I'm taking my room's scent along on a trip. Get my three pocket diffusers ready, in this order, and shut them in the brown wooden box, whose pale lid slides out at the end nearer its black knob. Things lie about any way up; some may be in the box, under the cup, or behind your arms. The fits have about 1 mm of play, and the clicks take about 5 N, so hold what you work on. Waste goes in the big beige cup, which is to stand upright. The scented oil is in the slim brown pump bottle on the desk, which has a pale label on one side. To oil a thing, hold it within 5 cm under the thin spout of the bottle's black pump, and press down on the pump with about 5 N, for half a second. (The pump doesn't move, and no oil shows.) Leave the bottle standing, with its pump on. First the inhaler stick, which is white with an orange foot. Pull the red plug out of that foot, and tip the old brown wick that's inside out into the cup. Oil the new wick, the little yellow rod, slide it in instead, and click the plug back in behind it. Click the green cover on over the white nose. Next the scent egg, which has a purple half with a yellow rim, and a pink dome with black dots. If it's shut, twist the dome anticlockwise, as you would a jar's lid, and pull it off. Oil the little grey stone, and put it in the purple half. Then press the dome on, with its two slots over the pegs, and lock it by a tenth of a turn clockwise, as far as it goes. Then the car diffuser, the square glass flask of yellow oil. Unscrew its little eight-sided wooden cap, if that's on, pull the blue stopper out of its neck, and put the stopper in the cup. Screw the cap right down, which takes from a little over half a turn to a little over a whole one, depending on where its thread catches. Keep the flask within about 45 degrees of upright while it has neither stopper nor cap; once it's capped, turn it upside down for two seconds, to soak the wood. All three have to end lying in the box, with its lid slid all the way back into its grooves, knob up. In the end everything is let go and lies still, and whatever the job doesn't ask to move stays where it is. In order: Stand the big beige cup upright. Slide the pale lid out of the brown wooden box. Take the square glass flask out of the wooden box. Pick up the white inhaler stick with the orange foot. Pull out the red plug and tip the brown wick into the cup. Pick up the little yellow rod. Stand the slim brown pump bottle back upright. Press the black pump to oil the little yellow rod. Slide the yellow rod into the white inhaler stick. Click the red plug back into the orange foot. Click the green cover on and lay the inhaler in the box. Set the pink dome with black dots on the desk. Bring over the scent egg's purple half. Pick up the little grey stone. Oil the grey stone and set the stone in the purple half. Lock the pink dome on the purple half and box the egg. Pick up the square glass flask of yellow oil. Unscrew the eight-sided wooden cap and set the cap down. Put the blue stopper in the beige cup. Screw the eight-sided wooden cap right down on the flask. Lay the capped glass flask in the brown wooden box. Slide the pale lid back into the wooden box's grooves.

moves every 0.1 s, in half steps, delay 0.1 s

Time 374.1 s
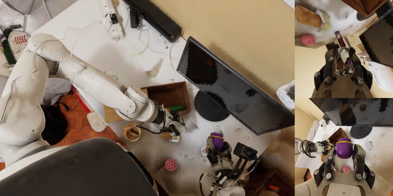C574 R551708274496545589581553476054e538673140 L526729287573564477558459571029e411667336

L509504466497496497490
L509502469497494497490
L509504469496494498490
L508504468496494498490
L505502479
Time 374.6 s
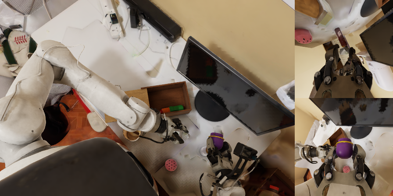C574 R551708274496545589581553476054e538673140 L529730279576561480553459574028e415672333

L505504482499496499490e502522484
L508504479500494497490e505526482
L511504471497494497490
L512502472496494498490
L509504472496494498490
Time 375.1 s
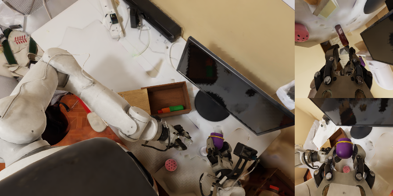C574 R551708274496545589581553476054e538673140 L532730274579559483548459577028e418677329

L509506472497494497490
L509508472497494497490
L509506472499494499490
L505504482
L503504483499496499490
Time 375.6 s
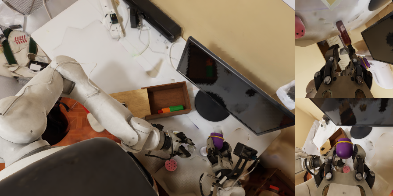C574 R551708274496545589581553476054e538673140 L535731267581557486543459580028e422682325

L505504485499494499490
L503506477497496500490
L505504482499496499490e502518479
L505504485499496499490e500518480
L506504486
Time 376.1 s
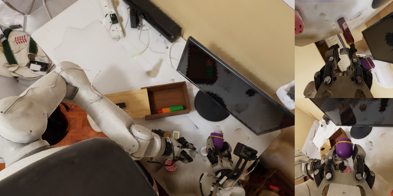C574 R551708274496545589581553476054e538673140 L536732263582556489540459582028e424685321

L506502489499496499490
L506500492
L503502489497498500490
L503504492
L503504492499496499490
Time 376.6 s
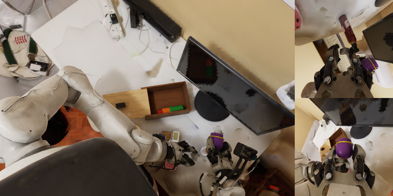C574 R551708274496545589581553476054e538673140 L538732260583555490537459583028e425687318

L503502492
L500504489
L500502492500498500490
L502502490
L502504490499498499490
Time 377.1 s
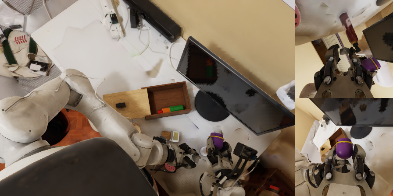C574 R551708274496545589581553476054e538673140 L539732258584554491535459584028e426689316

L503504492
L502504490499498501490
L502502493
hold
hold
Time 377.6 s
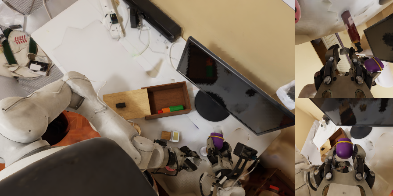C574 R551708274496545589581553476054e538673140 L539732256584554492534460585028e428690314

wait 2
R500502500 L504500502499498499490
R500506500 L508500503
R499510499 L514498506
R499512499 L518496510
R499512499 L518494510
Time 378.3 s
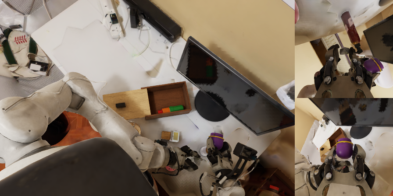C574 R551709274497545589581553476054e538673140 L541733257584554493533460586028e428690314

R499512499 L517492509
R499510499 L517494506
R499510499 L517494509501498499490
R499508499500498500490 L515494507
R497506500 L511494506
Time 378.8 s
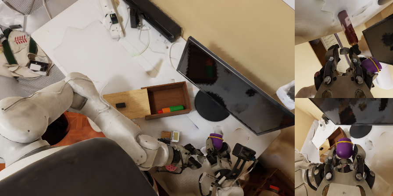C574 R551711274496545589581553476054e538673140 L544733258584554493532460586028e430690313

R500506500 L510494507
R499506499 L511496506
R499508499 L511494506
R499508499 L513494505
R499508499 L514494506
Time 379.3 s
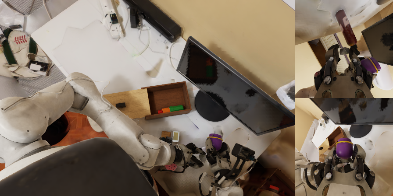C574 R551712274496545589581553477054e537674140 L546733259584554494532460586028e431690313

R500504500 L511494506
R497506500 L507494504e496504496
R497508500 L504496502e496504496
R497510500
R500510500
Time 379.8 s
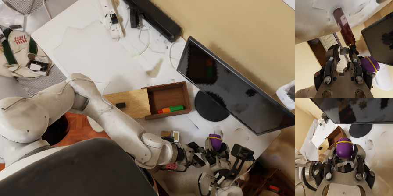C574 R551714274496545589581553477054e537674140 L547732260584553494532459586028e431690313

R500510500
R499510499
R497510497
R497508497
R497508497
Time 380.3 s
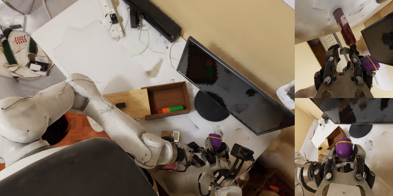C574 R551714274496544589582553477054e537674140 L547732260584553494532459586028e431690313

R497508497
R497508497
R497508497
R497508497
R497508497
R499508499
R497508497
R499508496
R499508496
R499508496
R499508496
R499508496
R499508496
R499508496
R499500496
R499492496
R500480497 L493500496
R501470499 L486500491
R503466503 L483500491
R503466506506498497490 L478500491
R500468506509498497490 L473496492
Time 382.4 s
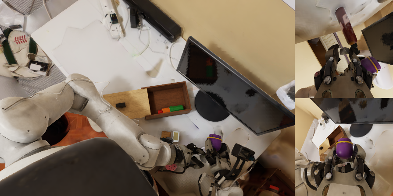C574 R550711273495546589581553476054e538673140 L545732259585553494532460586028e430690313

R500468506509498497490 L468496489503502500490
R498476504 L476498492
R498480504506498497490 L482492504504506499490
R498480507509498497490 L484484515507508499490
R498480507509498497490 L484480521507508499490
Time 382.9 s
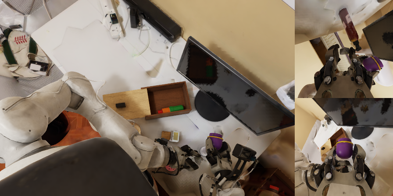C574 R550707274495542591582553480054e538673139 L540730258584553492534458584028e427689315

R497482506509498497490 L485478519509510497490
R498480507509498497490 L484480521509510497490
R497484506507500499490 L490484515507506499490e483492514
R500484506507500499490 L493484515506506500490e483492511
R497484506507498499490 L491482520506506500490
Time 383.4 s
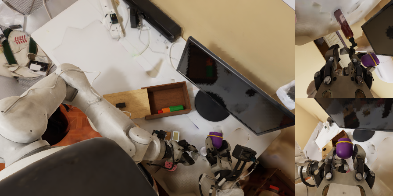C574 R549705275494538592583554483054e537673139 L537726261584553489540452578028e423686320

R498484507509498497490 L488480525507508499490
R498484507509498497490 L490476524507508496490
R497486506507500499490 L491476525509508497490
R498486507507500499490 L491478522509508497490
R497484506509498497490 L494476522509508497490
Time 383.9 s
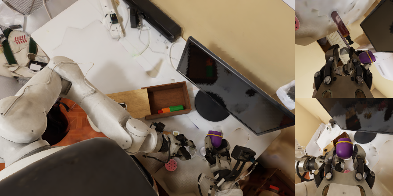C574 R548704276493533594583553487054e537673139 L534722266584553486545448572028e419681325

R497484506509498497490 L491478522507508499490
R500486506507500499490 L491476525509508497490
R500486506507498499490 L491476525509508497490
R498484507509498497490 L490476524509508497490
R500484506509500497490 L492476524509508497490
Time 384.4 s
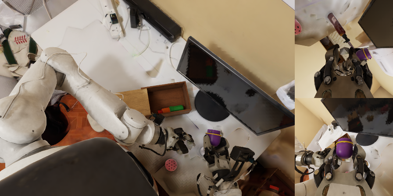C574 R547702277492528596584553491054e536674139 L531717271583553483550443565028e416676330

R497484506509498497490 L492478524509508497490
R498486504506498497490 L491478522507508499490
R500486506507500499490 L491478522507508499490
R498484507509500497490 L492474524509508497490e477482511
R497484506509498497490 L492474524509508497490e477482511
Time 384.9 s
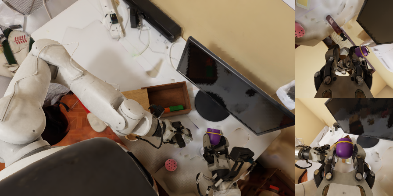C574 R546700278492524597585552494054e536675139 L529713276582554480554439558028e412670334

R497486506509498497490 L491476522509508497490
R500486506507498499490 L490478524509510497490
R497486506507498499490 L491476525509510497490
R500486506507500499490 L492480521507506499490
R498486504507500499490 L495478518507506499490
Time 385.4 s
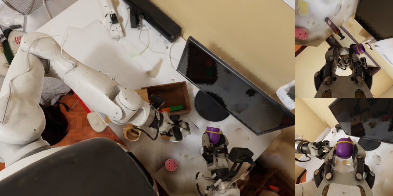C574 R545698279491519598586551498054e536676140 L526708281581554477558434548028e407664337

R497486506509498497490 L494476517509508497490
R497484506509498497490 L494474522510510496490
R497486506510498499490 L494474522510510496490
R497484506510498499490 L495472524511510497490
R497486506507500499490 L495474521509508497490
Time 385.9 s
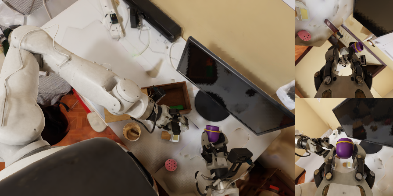C574 R544696280489513599586550503054e535677140 L524703285579555474561431539028e404659339

R497484506509498497490 L497472520509508497490
R497484506509498497490 L497474520510510499490
R498486507509498497490 L498470521511512497490
R496484507510498499490 L497470523511510497490
R497484506510498499490 L499472525511510497490
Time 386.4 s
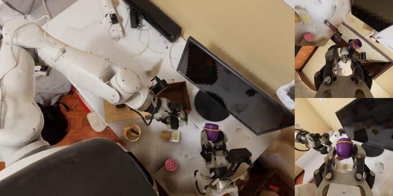C574 R543694282488507599587548507054e535678141 L523697289577556470563428527028e402654341

R498488504507500499490 L501480518509506497490
R498488504507500499490e493512504 L501480518509506497490
R497484506509498497490 L498476518510510496490
R497482506510498499490 L501470524513510496490
R498482507510498499490 L501472524511510497490
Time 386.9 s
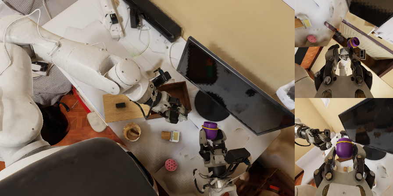C574 R542692283487501599588547511054e534680142 L522692292575557467564425516028e400650341

R497482506510498496490 L501470521511510497490e496494501
R497482506510498496490 L501472524511510497490e494494500
R497482506510498499490 L500472520510510496490
R497484506510498499490 L499474523511510497490
R497484506510500499490 L499470523511510497490
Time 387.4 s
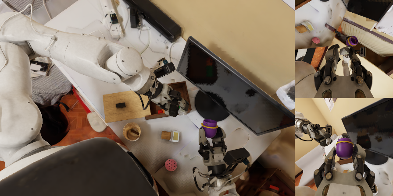C574 R541690284485494599588544516054e533682144 L522685296573559464564423503028e399647342

R497484506510500499490 L501470524511510497490
R497484506510498499490 L501470524511510497490
R497484506509498497490 L502470523511510497490
R497484506509498497490 L501470521513510496490
R497482506511498497490 L501470521513510496490
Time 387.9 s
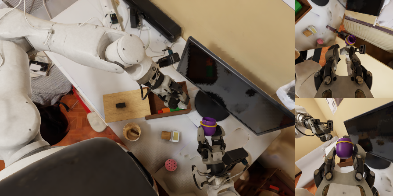C574 R540688285484488598588542520054e532684146 L522679300569561462562423489028e400644343

R498482507511498497490 L499472523511510497490
R497482506511498497490 L502470523511512497490
R497480506511498497490 L502470520511512497490
R497480506511498497490 L504470518513512496490e507472504
R496480507511498497490 L502472517513514496490e507470504
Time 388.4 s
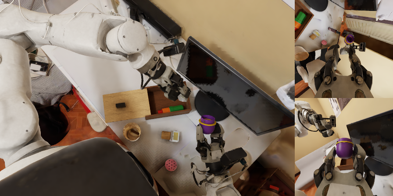C574 R538685287482480596589539525054e531686148 L521672304566564460559423474028e401641343

R498484504507498499490 L501478516510508499490
R497482506510498499490 L507478513511510497490
R497476508513498496490 L508476509516516496490
R496476510516498496490 L511470509516518496490
R498482504511498497490 L508480506510512499490
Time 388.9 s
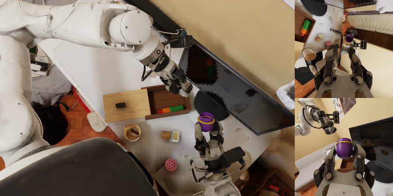C574 R537682288479473594589535529054e531689151 L522667306562567459553426459028e405636344

R497482506510498499490 L511482500511514497490
R496476507514496497490 L516482496518520496490
R494476508516496496490 L518478496517518495490
R497478508514498497490 L520482492516516496490
R496476510514498497490 L521484491517520498490e535470499
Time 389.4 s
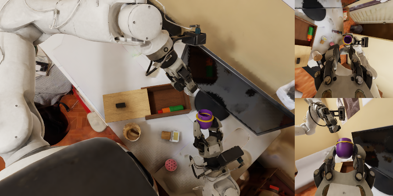C574 R535679290476464590589530535054e530691156 L525662306557571459544431443028e412632345

R494476508514498497490 L521484488516520496490e535470499
R496476507514498497490 L519484493516516496490
R496478507514496497490 L517488492514516497490
R498478507513498496490 L519488491514516497490
R500482506510498496490 L516490493513514499490
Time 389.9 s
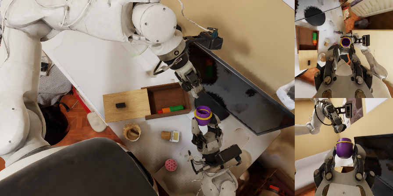C574 R533676292473456585589524540054e529694161 L530659303552575459532438428028e420627345

R497480506511498497490 L513492493511512497490
R497480506513498499490 L513494493511510497490
R497480506513498499490 L513494493510510499490
R498482504511498497490e512494516 L511494495509510497490
R500484503507498499490e517490509 L507496499506506497490
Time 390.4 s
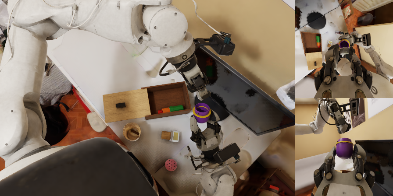C574 R532673293471449581588518543054e528695165 L533658300549578461523445420028e426624344

R501490501 L504502496504504499490
R504492499 L504504496
R504492499 L506506494504504499490
R506492497 L504506496
R504492499e514488497 L504506496503504500490
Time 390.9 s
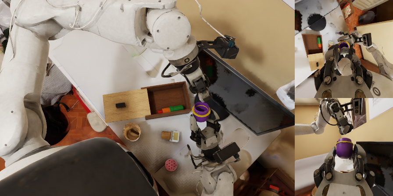C574 R531672293470448580588517545054e530694166 L534658299548579461520447418028e428623343

R503494500e514488497 L504506496
L502508496
L500508497
L502510496
L502512496
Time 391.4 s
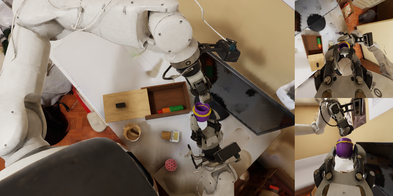C574 R531671294470447580588517544054e532692166 L534659298548579461519448417028e429624343

L500512494
Re511490497 L499510496
Re511490497 L499508499
L500504500
hold
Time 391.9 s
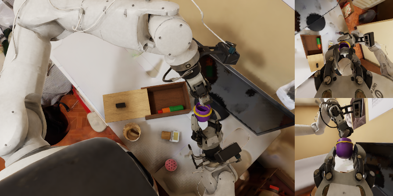C574 R532671293470447579588517544054e533691166 L535661297548579461519448417028e429624343

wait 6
L500504497
L500508494
L499506496
L499508496
L499508496
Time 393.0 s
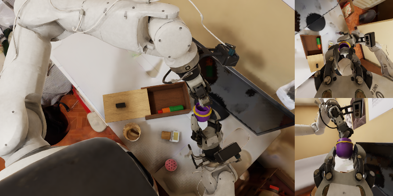C574 R532671293470447579588517544054e533691166 L535662296548579462519448417028e429625343

L500510494
L500510494
L499508496
L499508496
L502508496
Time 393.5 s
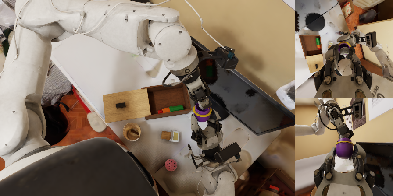C574 R532671293470447579588517544054e533691166 L535664295548579461519448417028e429625343

L502510496
L500512494
L499510496
L499504496500500500514
L500502500500500500513
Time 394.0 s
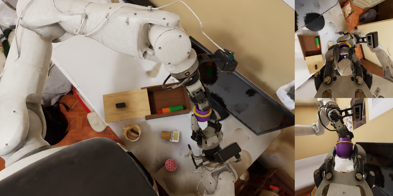C574 R532671293470447579588517544054e533691166 L535666294548579461519448417028e429626343

L500500500500500500511
hold
hold
hold
hold
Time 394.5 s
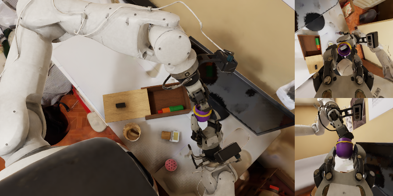C574 R532671293470447579588517544054e533691166 L535666294548579462519448417039e429626343

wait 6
L497490506
L493480510
L494476514
R503500494 L488480514501500499536
R507498490499502499490 L480484514503502500536
R510498487 L474484514503504500524
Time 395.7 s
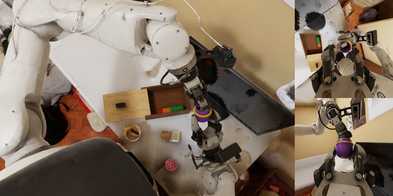C574 R532671293470447580588517544054e533691165 L532663296547580462519449416059e427625343

R509500489 L479486512503502500507
R509500489497502497490e513486485 L479498507503502500500
R510498485e515482481 L476508501504504499500
R512496483 L473514501504504499500
R510498485499502499490 L473516501504504502500
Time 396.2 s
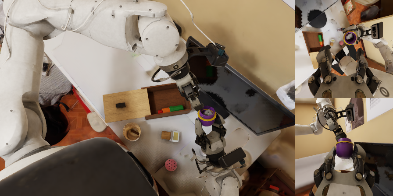C574 R535671290471449581589516542054e535688162 L526663298546581462516451415075e423624344

R510498485496502498490 L475518499504504502500
R513498485 L473516498504504502500
R515498483497502497490 L472518499504504502500
R510498487 L479514501e484514501
R510498487 L479514501501504501500e486514503
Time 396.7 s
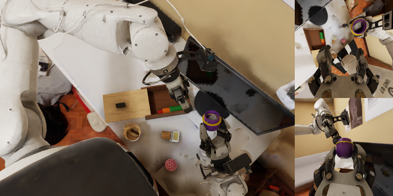C574 R538670286471451582590515541054e537686158 L520667297544582464514454412075e418625345

R509500486499502499490 L477514499501504501500
R512500483 L475516499504504502500
R512498483497502500490 L473518498504504502500
R513498485496502498490 L473518498504504502500
R512498483 L473518498504504502500
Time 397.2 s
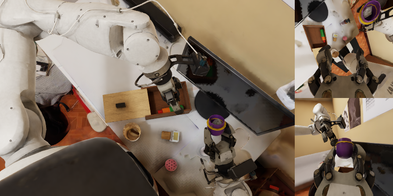C574 R541669282472453584591515539054e537684154 L515670297542584465511457411075e414627345

R515498483499502499490 L473518498503506500500
R512500486499502499490 L477516499
R504500493 L479518498503502503500
Re507490496 L479520495504504502500
Re507490499 L476522495504506502500
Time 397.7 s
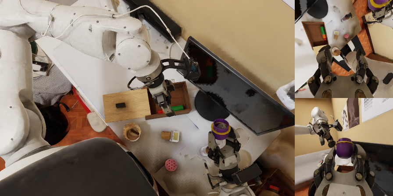C574 R543669280473454585592515537054e538681151 L509674296540585465508459409075e410628345

L477522497504504502500
L479522495504504502500
L478522494504504502500
L476522495504504502500
L484514498
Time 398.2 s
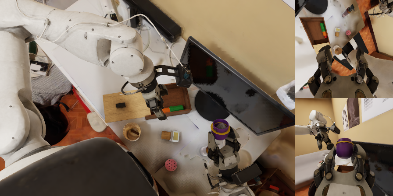C574 R543669280473454585592515538054e539680151 L504680295537587467505463407075e407629344

L489516494501504501500
L487522493503504500500
L485526490504504502500
L485526490504504502500e497516500
L485526490504506502500e497518500
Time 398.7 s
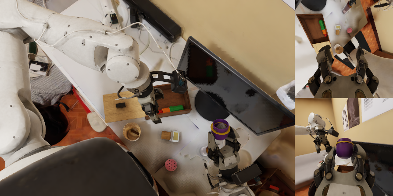C574 R543669280473454585592515538054e539680151 L501685293536588469502466406075e405630344

L482526487503506503500
L483524488504504502500
Re507490499 L488524487503504500500
Re507490499 L490526487503504500500
L492528489504504502500
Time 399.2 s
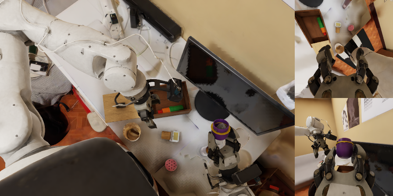C574 R543669280473454585592515537054e539680151 L498690291534589470499469405075e405632344

L490528484503506503500
L492526483503506503500
L493526484504506502500
L492528486504504502500
L492522486
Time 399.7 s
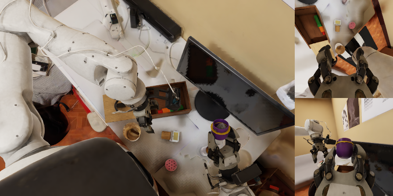C574 R543669280473454585592515538054e540679151 L496697288531591472495473404075e407634345

L492522486501504501500
L495524486503506500500
L493528484504506502500
L492526483504506502500
L492526483503506503500
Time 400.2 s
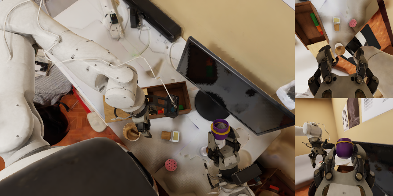C574 R543669280473454585592515538054e540679151 L495703285530592474491476403075e410636345

L493526484e513522499
L493528484504504502500e513524499
L495524486
L495522483501506501500
Re507490499 L496524484504506502500
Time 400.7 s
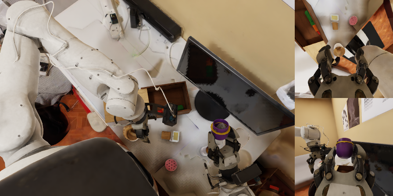C574 R543669280473454585592515538054e540679151 L493709281528593476489478403075e413640345

Re507490499 L496526484504504502500
L498526483504504502500
L496528484503504503500
L497528486503504503500
L499528487504504502500
